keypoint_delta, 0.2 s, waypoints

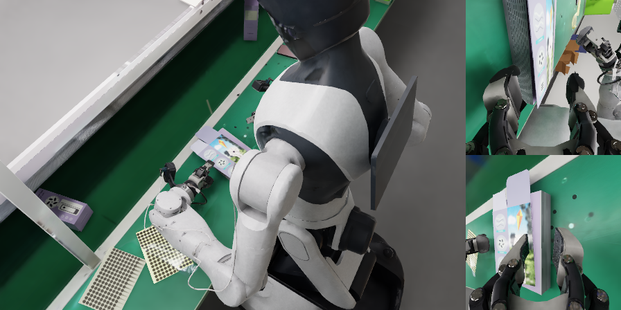R 68 1034 846, -77 63 13, 56 57 59, 31. L -83 1063 647, 45 37 81, 24 -93 29, 53. Camera 1148, 0 83 56, 100 0 0

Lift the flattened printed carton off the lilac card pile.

R499501500503502502498497496 L511510520497504498499496502
